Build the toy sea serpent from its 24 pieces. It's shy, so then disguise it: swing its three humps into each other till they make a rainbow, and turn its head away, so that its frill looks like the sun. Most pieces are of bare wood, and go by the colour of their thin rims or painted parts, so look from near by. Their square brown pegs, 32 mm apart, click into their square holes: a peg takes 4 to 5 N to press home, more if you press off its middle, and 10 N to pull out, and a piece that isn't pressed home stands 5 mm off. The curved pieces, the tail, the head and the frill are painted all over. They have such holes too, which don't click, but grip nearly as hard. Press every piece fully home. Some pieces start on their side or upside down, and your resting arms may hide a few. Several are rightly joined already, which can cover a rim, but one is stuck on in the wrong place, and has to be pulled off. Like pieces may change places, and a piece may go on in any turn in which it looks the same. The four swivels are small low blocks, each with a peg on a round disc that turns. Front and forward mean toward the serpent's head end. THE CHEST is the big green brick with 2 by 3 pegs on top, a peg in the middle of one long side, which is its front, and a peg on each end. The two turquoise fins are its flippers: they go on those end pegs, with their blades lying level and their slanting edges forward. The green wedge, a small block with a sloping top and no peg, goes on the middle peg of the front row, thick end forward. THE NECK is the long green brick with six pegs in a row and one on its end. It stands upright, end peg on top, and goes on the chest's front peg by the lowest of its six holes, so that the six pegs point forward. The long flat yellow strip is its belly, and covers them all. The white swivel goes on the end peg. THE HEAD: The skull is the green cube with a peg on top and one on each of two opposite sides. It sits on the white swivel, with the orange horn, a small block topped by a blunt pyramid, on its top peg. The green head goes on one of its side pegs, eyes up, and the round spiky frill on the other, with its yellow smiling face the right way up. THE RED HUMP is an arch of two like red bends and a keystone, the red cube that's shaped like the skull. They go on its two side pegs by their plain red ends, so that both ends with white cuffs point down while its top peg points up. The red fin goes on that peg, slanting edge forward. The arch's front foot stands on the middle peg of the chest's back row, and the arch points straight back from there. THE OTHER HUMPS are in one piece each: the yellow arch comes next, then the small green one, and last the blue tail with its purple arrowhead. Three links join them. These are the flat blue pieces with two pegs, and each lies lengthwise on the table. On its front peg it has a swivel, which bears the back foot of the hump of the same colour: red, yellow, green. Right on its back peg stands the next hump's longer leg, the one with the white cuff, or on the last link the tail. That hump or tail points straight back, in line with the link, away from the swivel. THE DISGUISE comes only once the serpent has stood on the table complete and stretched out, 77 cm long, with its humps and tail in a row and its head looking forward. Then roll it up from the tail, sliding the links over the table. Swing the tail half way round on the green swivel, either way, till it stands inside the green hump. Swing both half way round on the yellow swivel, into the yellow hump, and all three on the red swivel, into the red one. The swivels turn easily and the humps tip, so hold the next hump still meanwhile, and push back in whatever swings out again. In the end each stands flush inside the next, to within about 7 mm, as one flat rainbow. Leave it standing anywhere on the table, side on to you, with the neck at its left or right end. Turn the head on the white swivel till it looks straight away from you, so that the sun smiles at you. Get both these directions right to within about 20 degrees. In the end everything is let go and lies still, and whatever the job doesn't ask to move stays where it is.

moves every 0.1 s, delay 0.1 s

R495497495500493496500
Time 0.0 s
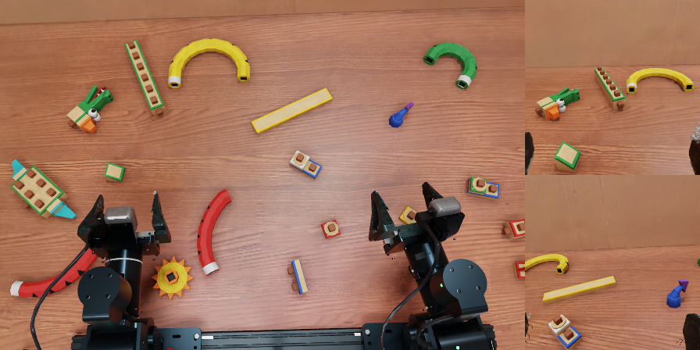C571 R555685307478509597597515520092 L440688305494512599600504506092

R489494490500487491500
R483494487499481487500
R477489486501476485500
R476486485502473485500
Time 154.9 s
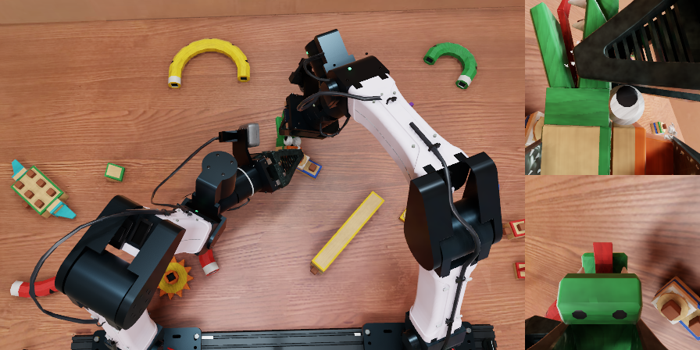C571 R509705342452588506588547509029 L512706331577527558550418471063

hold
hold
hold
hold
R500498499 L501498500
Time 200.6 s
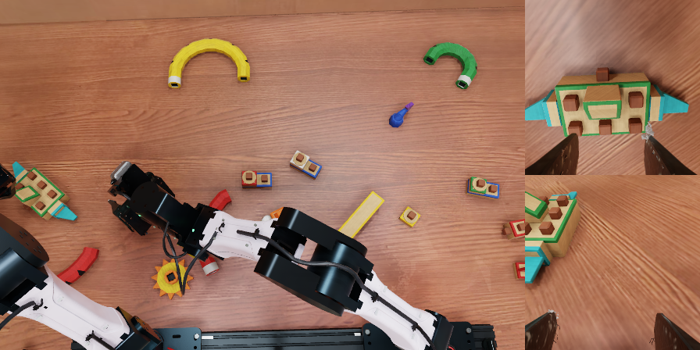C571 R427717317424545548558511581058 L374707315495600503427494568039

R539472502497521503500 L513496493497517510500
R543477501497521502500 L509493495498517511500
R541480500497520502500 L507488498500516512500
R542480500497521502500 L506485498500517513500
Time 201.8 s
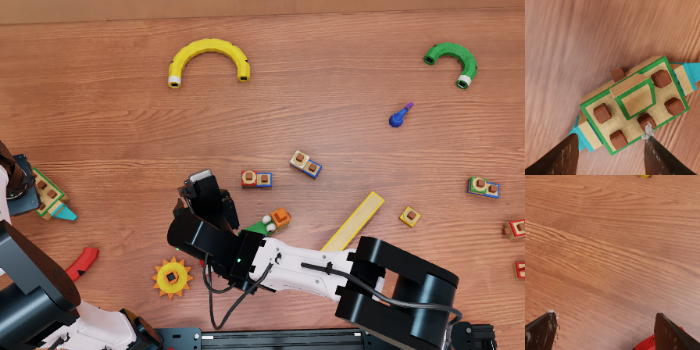C571 R468710312464557574593511536058 L383710311470595507469483594039

R542484499499521504500 L506489497499517512500
R543484499499522504500 L506489498500518513500
R541484499500520504500 L507489498499517512500
R540484499500521505500 L507489498499517512500
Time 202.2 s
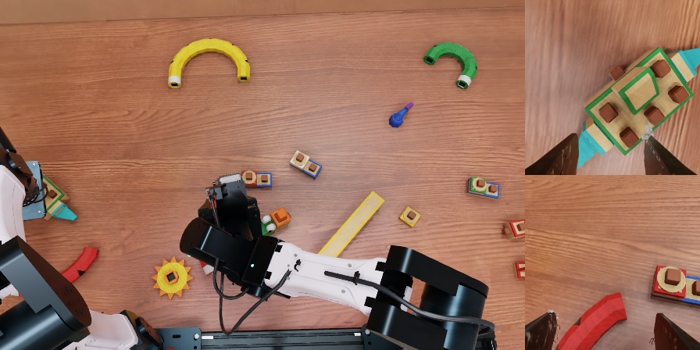C571 R482709310480561577598509518058 L385710309463592512486482597039

R543485498500522504500 L507490498499517513500
R540486499501521504500 L507490497499516512500
R541486499501521505500 L507490498499517512500
R544487499501522504500 L506490499499517512500
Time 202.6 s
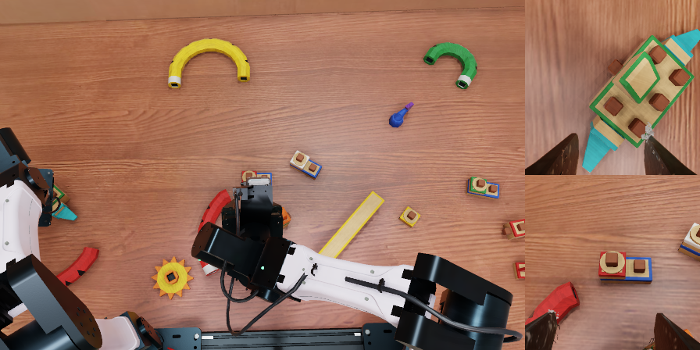C571 R494708308495565576600506501058 L387711308457589517502482598039

R541488500501521504500 L507491498499516512500
R541488501502521504500 L508491498499517512540
R545490501502522504500 L508491498499517513540
R543490501502521504500 L507491498499516512529
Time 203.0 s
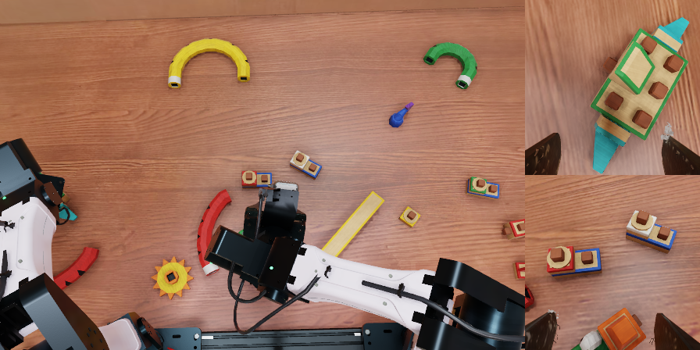C571 R505707305509567573599503485058 L389711308452585523516483597069

R543491501502522504500 L507492498498516512511
R545493500502522503500 L508492499498517512505
R542494500502520502500 L508492499499516512500
R542495499502520502500 L508492499499517512500
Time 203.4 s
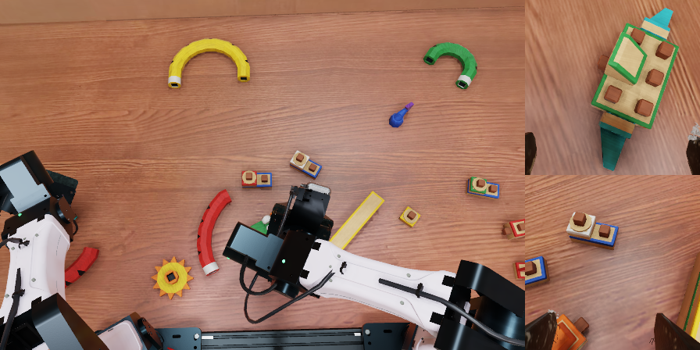C571 R520707303525570567593501464058 L392711306448580530534487593089

R544496498502521501500 L508492499499517512500
R542497498502520501500 L508493499498516511500
R541500498501520502500 L509494500498517511500
R543503496500520501500 L510494501499518512500
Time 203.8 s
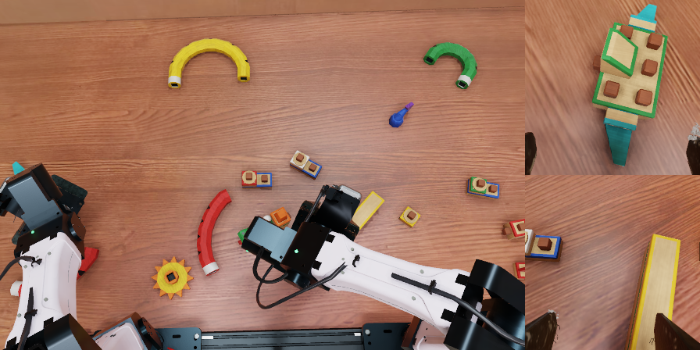C571 R533708302538570560585498448058 L393712305445575536548492588089

R541504495500518501500 L510494501500518511500
R531511498500513500500 L507504504499514508500
R522515502501509500500 L503511507499511505500
R517516503500506499500 L501517506498508502500
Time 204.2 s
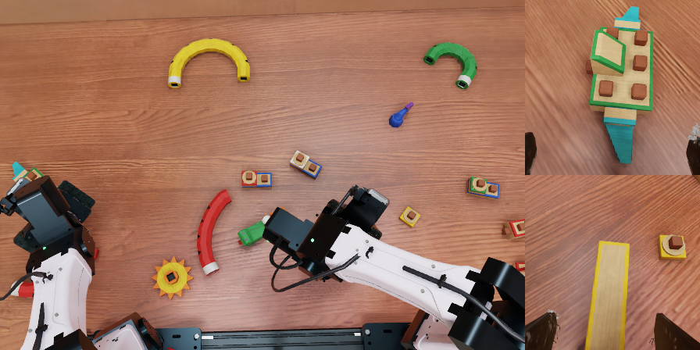C571 R543711301547571553577496437058 L394712305444570543558497581089

R514515503500504498500 L502519504497506500500
R512514503499503496500 L501514504498505500500
R511511502498502496500 L501508503499504501500
R507504503499501497500 L501503502
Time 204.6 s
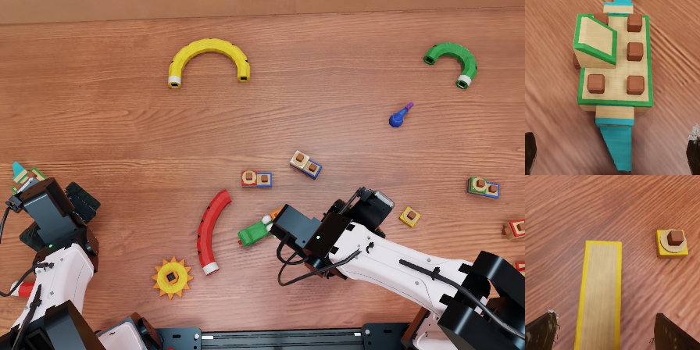C571 R546716301548571551575497433058 L394718307445572544562499578089

R503498504501500499500
R501495505 L501499501
R500493506503501500500 L501499501
R498491507503501501500
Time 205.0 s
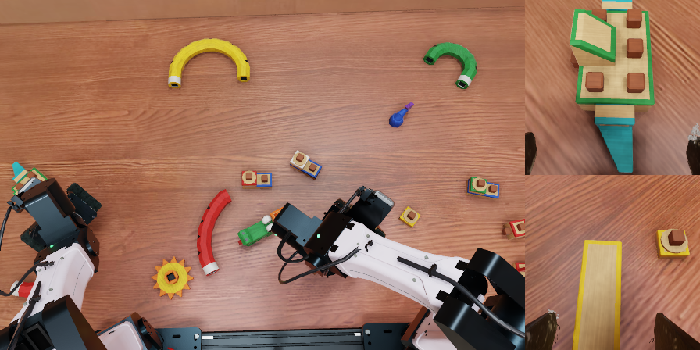C571 R546716302548572551575497434058 L394719307446572544563500578089

R498491507503501502500 L501498502
R498491507504501502500 L501498502
R498491507503501502500 L501498502
R498491507503501501500 L501498502
R498491507503501501500 L501498502
R498491507504501501500 L501498502
R498491507504501502500 L501498501
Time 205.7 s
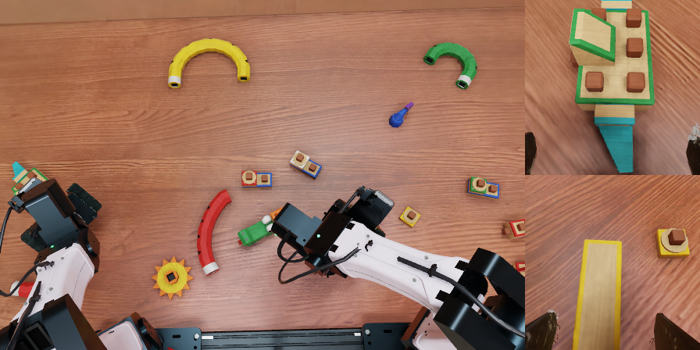C571 R546716302548572551575497434058 L394719307446572544563500578089

R498491507504501501500 L501498501
R498491507503501501500 L501498501
R498491507504501501500 L501498501
R498491507504501501500 L501498501
R498491507504501501500 L501498501
R498491507504501501500 L500497501
R498491507504501501500 L500497501
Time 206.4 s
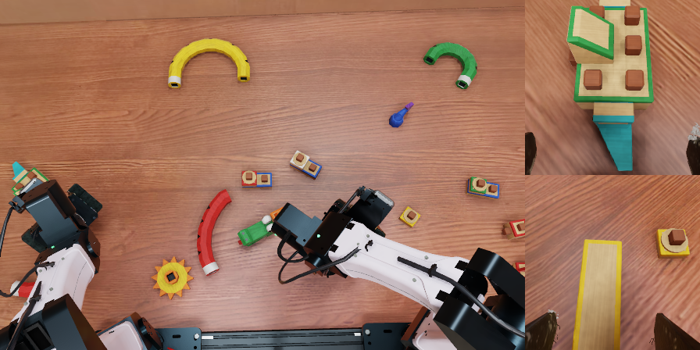C571 R546716302548572551575497434058 L395720307446572544564500577089

R505500510502502500500 L493500508
R511510512501502499500 L486502515503500501500
R515516513 L480504521503500502500
R520522508497500494500 L476500527504500503500
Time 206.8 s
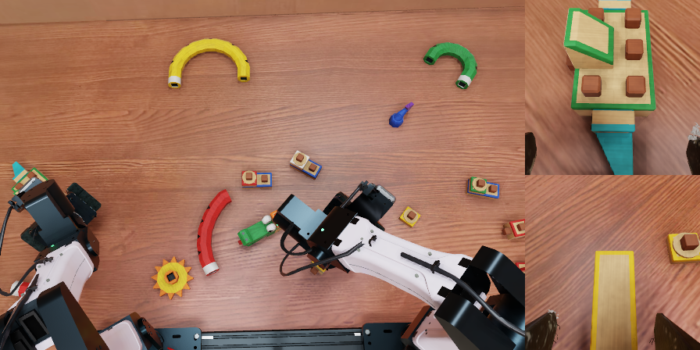C571 R545717307545572553572506431058 L392723308446571545563500577089

R523526504494499492500 L477500528504500503500
R523526503494498492500 L479504523503500502500
R519520499494498493500 L486503515
R517518496493498493500 L489503512
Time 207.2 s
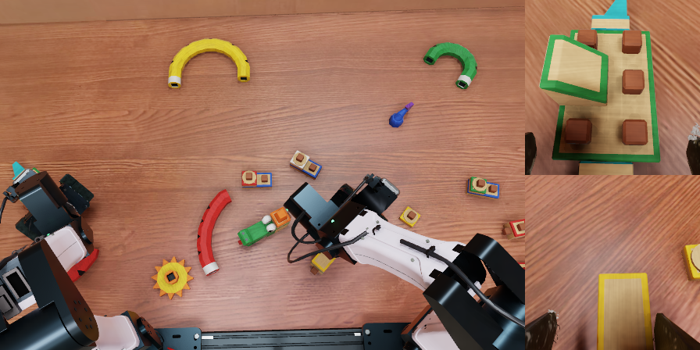C571 R549721311546571553572505431058 L387725314445569546563499578089

R515518497494498494500 L489501513
R513517497495498495500 L490502511501501501500
R512515495495498494500 L492503508
R510512494495499495500 L495500506501500500500
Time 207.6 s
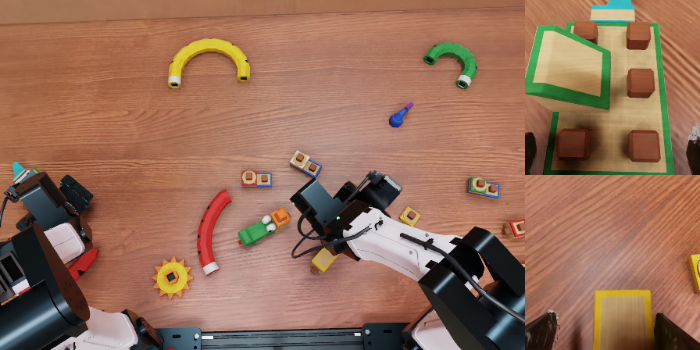C571 R551723313546571554573504431058 L385729314445570545563500577089

R509510494495499496500 L497499505501500500500
R508508494496500496500 L498500503500500500500
R506508495497499497500 L499502501
R505507495497500497500 L501503499499500499500
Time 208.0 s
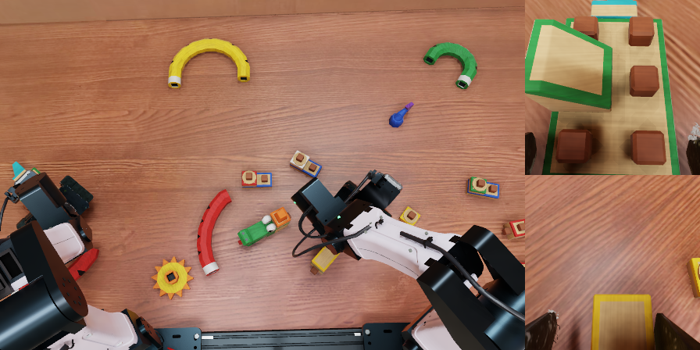C571 R551724313547571553573504432058 L385729314445570545563500577089

R506507495497500497500 L501503499
R506507494497500497500 L501503499
R506507494497500497500 L501503499
R506507494497500497500 L500503499
R506507494497500497500 L501503499
R506507494497500497500 L501503499
R506507494497500497500 L500502499
R506506495497500497500 L500502499
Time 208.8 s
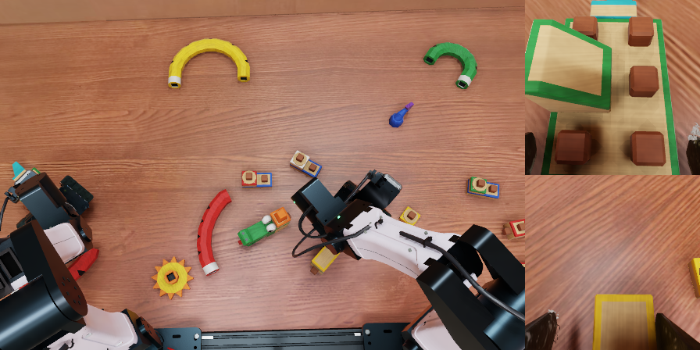C571 R551724313547571553573503432058 L385729314445570545563500577089

R504504496 L500502499
R502502498 L500502499
R502501498 L500502499
R502501499
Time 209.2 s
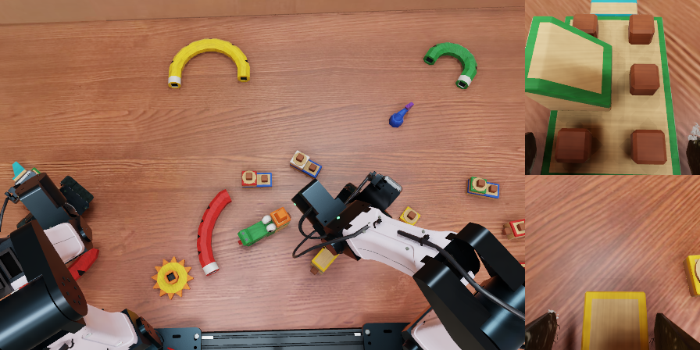C571 R552725313548571552573501432058 L385730314445570545563500577089

R502501499
R502501499
R502501499
R502501499
R502501499
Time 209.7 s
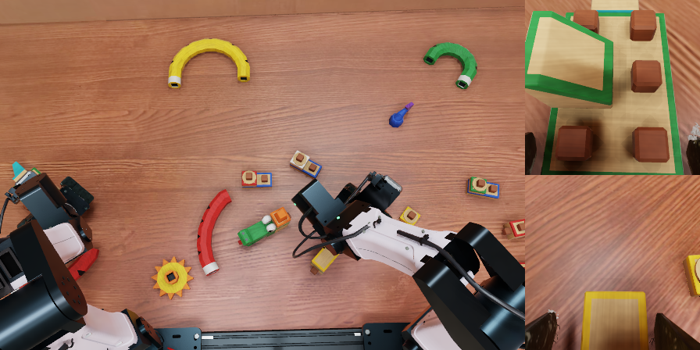C571 R552725313548571552573501432058 L385730314446571545563500577089

R502501499
R502501499
R502500499
R502500499499500499460 L499499501500500500460
R502500499500500499460 L499499501500500500460
R501500500500500500462 L499499502501500500460
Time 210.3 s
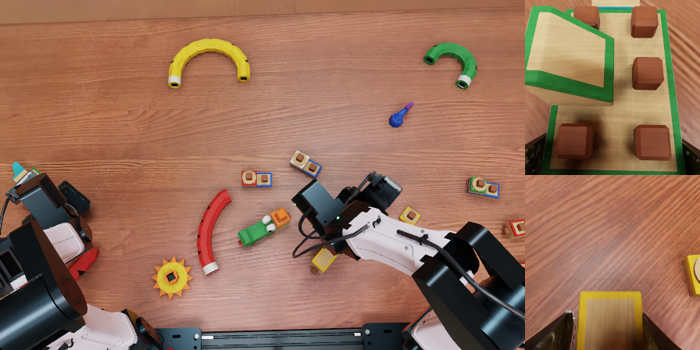C571 R552725312548571552573501432035 L386730314446571544563500577066

R501500500500500500470 L499499502501500500460
R501500500500500500470 L499499501501500500460
R501500500500500500470 L499499501500500501460
hold
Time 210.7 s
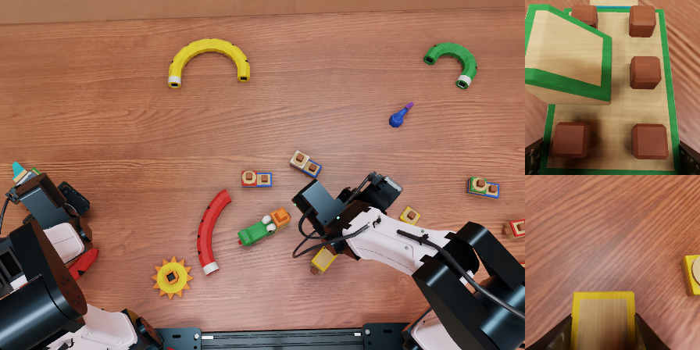C571 R552725312548571552573500432031 L386730314446571545564500577064

hold
L499499502
L499499501
hold
L499499501
L500499501
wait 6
R498488502501500501490 L498486503502500501490
R495475505503500503490 L497474504503500502490
R490463510505499505490 L496461507504500503490
R483454517509499508490 L493451511507500504490
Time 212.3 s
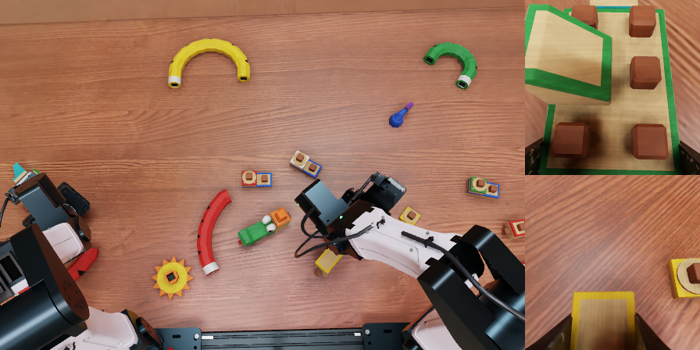C571 R554723311550571550573497431031 L386730313447573543564501577064

R483451516507498514490 L500440512506506506490
R486451510503497519490 L511435510503512506490
R490464500499495523490 L521442507500518507490
R490478495496493525490 L526450509499522507490
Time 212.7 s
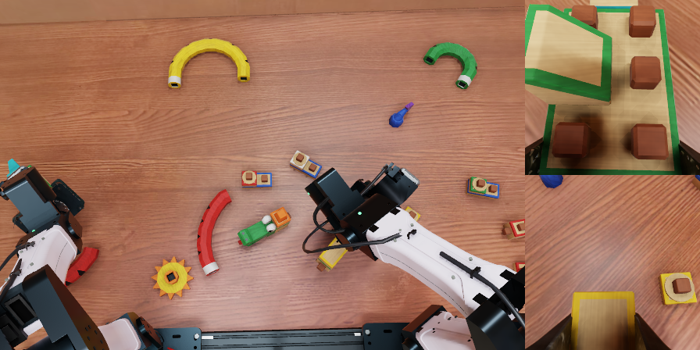C571 R555712311543574551572505431031 L389718311449575543568504573064

R490487492493492526490 L529459508498525507490
R491493487490490525490 L530463506497526507490
R488493487491489526490 L531463507498526507490
R485490489492488527490 L531463507498526507490
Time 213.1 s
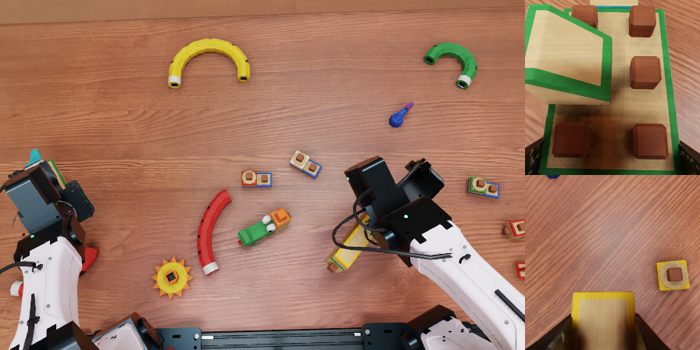C571 R558708309524585547570518431031 L399710309458578547583513554064

R483484492494488528490 L532464507499526507490
R482479495496488529490 L532465506499526507490
R481475497498487530490 L532467506500526507490
R480470500500487531490 L532469505500526507490
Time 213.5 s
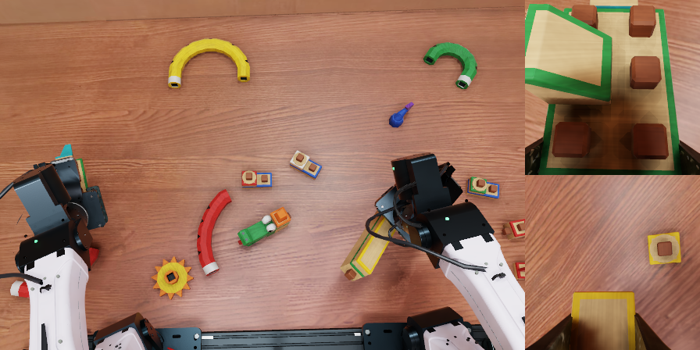C571 R560707304502593538566527430031 L410705307467581549594520529064

R479469502500487531490 L533471504500527507490
R479470503500487531490 L534472504500527506490
R481471502500486531490 L534473504500526506490
R482472502500487531490 L534473503501526506490
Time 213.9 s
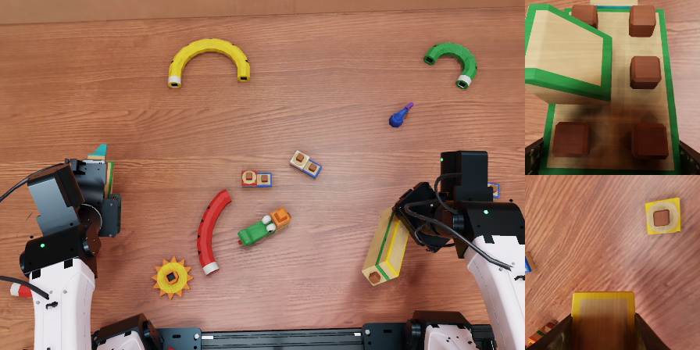C571 R560705300477593529559537428031 L420701306477583550597526501064

R483470503502487530490 L534475502501526505490
R485469505504488530490 L534475501501526505490
R487469506505489530490 L535477501501526505490
R489469507506491530490 L536477501502525504490
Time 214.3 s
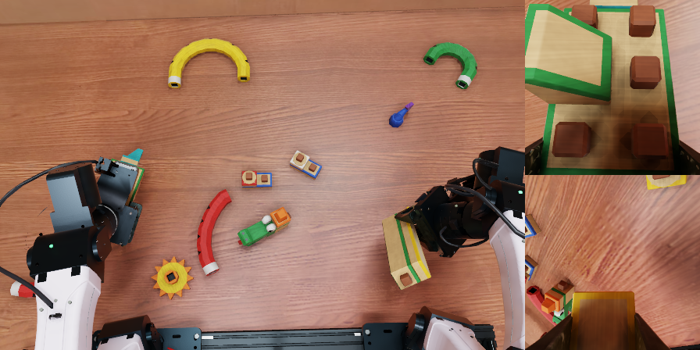C571 R560703294448584515550544426031 L432698304488586549590530470064

R479476503508492524490 L532479501502523503490
R469483499509494517490 L529480501502521503490
R463489493507496513490 L526481501503518502490
R470491494504498511490 L529483500502520502490
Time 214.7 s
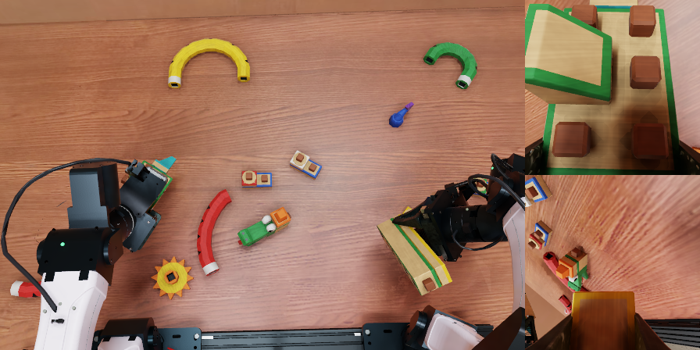C571 R556701292435575513547552429031 L440697303495588548581532451064

R481489501502501510490 L532484499500521502490
R488488506501502508490 L535484498500524502490
R489488506501501507490 L535486498499524502490
R489489506502501507490 L536486497499525502490
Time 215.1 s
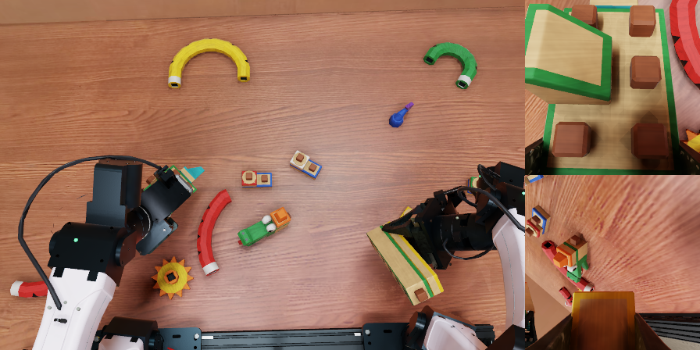C571 R552702290433573512546554429031 L450695301502589545565533432064

R489489506502500507490 L537486497499525502490
R489489506502500507490 L537485497500525501490
R489489505502500507490 L537485496500525501490
R490489505502500507490 L536486495500525501490
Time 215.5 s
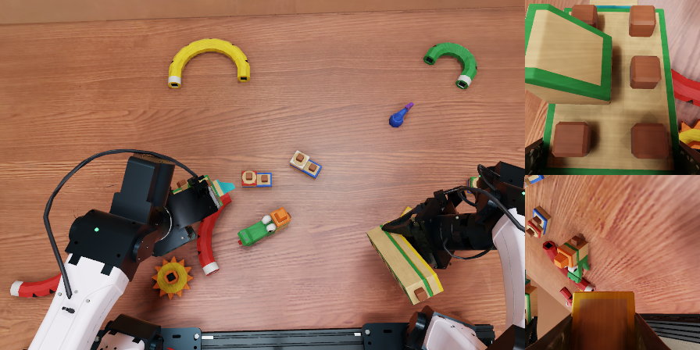C571 R552701290433573513545554429031 L462694299509592538540532414064

R490489505502500507490 L537486495500525501490
R490489505502500506490 L537487494500525500490
R490489505502500506490 L537487494500525500490
R490489505502500506490 L537488493499525500490
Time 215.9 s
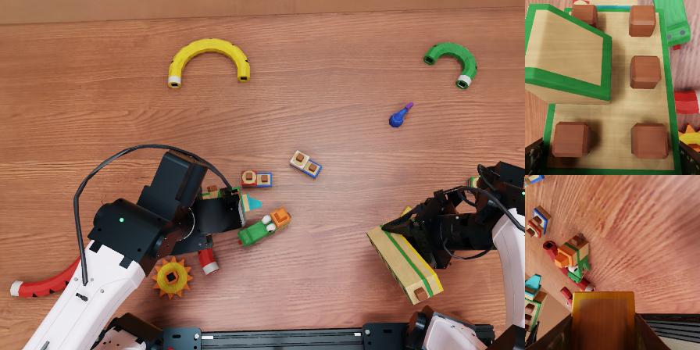C571 R552701290433573513545554429031 L471693298514593533517531406064

R490489505502500506490 L538489493499526500490
R490489505502500506490 L538489493499526500490
R490489505502500506490 L538490492499526500490
R490489505502500506490 L538490491499526499490
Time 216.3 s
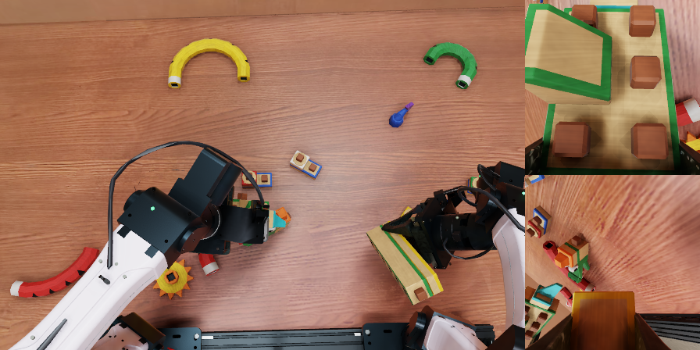C571 R552701290432573513545554429031 L482692296518595526490528405064

R492490505502500506490 L537492491498526499490
R494491505502501504490 L537493491498526499490
R497493505502501503490 L538494490498527499490
R498495504 L538495489498527499490
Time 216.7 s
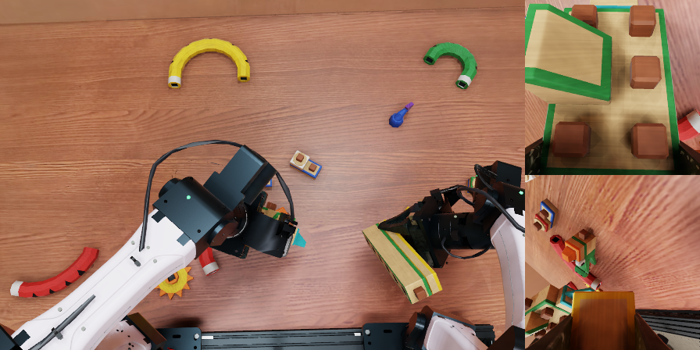C571 R550700290429570513543556429031 L492693294520596519464525410064

R499495503 L538495489498527498490
R499496503 L538497489498527498490
R500496503 L537498489498527498490
R500496503 L538500488497527498490
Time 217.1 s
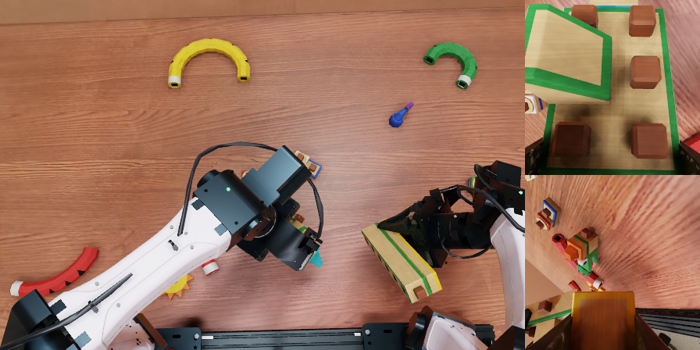C571 R550700290429569513542557429031 L504695292521597510437521425064

R500496503 L538500488497527498490
R500496503 L538502488497527498490
R500496503 L535502488497526498490
R500496503 L526500489497520497490
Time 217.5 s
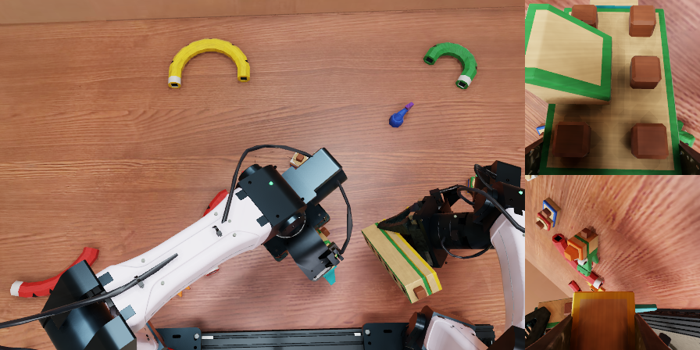C571 R550700290429569513542557429031 L515699290520598502419518445064

R500496503 L523496493498514496490
R500497503 L522492496498509496490
R501497503 L523490497498507496490
R501497502 L520492497497505497490
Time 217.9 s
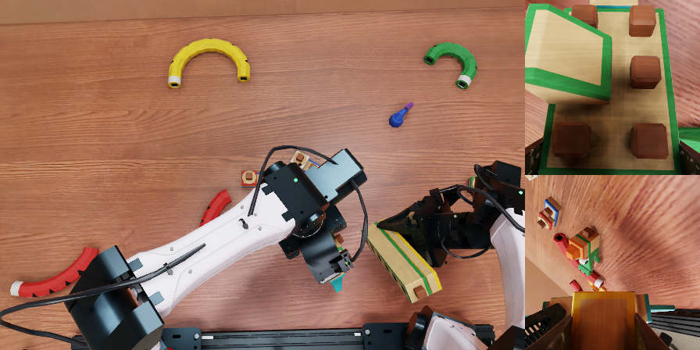C571 R550699291428568513541557429031 L521700291520598500413518455064

R501497502 L516492496497504497490
R501498503 L515492496497503497490
R501498503 L514492495497503496490
R501497503 L510494493497502497490
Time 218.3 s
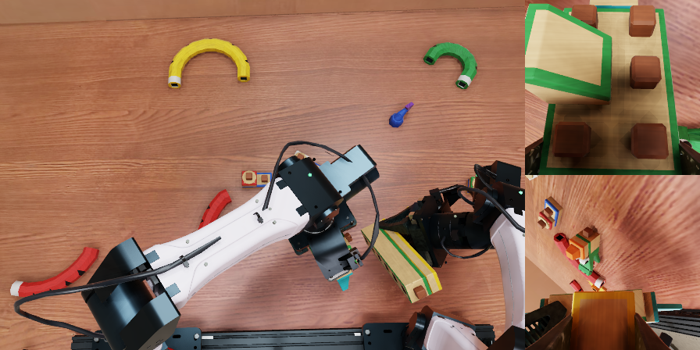C571 R550699291428568513541557429031 L524700291520598499411517457064

R501497502 L506495491496502498490
R501497502 L505494492496501498490
R501497503 L505494493497501497490
R501498503 L506493493497501496490
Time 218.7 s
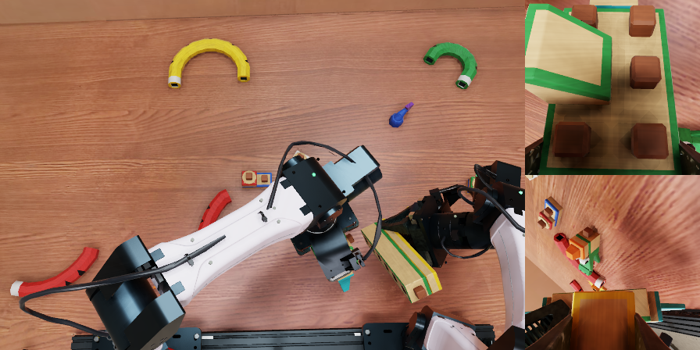C571 R550699291428568513541557429031 L524701291519598498411517458064

R501498503 L505493493497501497490
R501497503 L505493493497501497490
R501497502 L505493493497500497490
R501497502 L505493493497500497490
R501498503 L505493493497500497490
R501498503 L505493493497500497490
R501497503 L505493493497500497490
R501497502 L504493494497500497490
R501497502 L504493496498500497490
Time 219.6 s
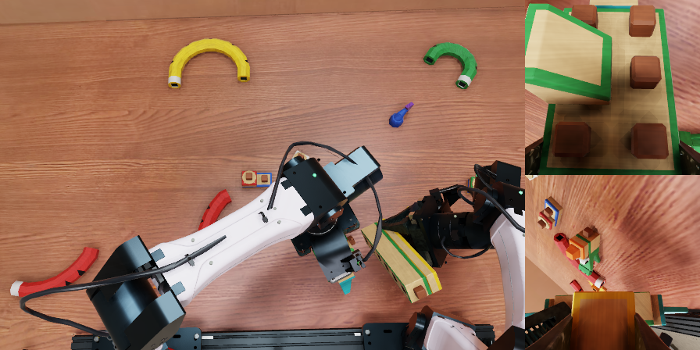C571 R550699291428568513541557429031 L525701290520598497411517459064

R501498503 L503494498
R501498503 L502495499
R501497503 L501495500
R501497502 L501495500
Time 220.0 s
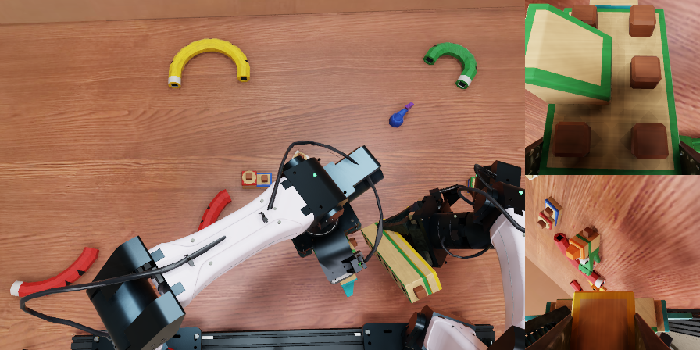C571 R550699291428568513541557429031 L525700289521598495411518459064

R501497502 L501495500
R501498503 L501495500
R501498503 L501495500
R501497503 L501495500
R501497502 L501496500
R501498502 L501496500
R501498503 L500497500
R501498503 L500497500
R501497502 L500497500
R501497502 L500497500
R501497503 L500497500
R501498503 L500497500
R501498503 L500497500
R501497502 L500497500
R501497502 L500497500
R498499503 L500498500
R496501503501499500490 L500499500
R493502502 L500500500500500500490
R494502500
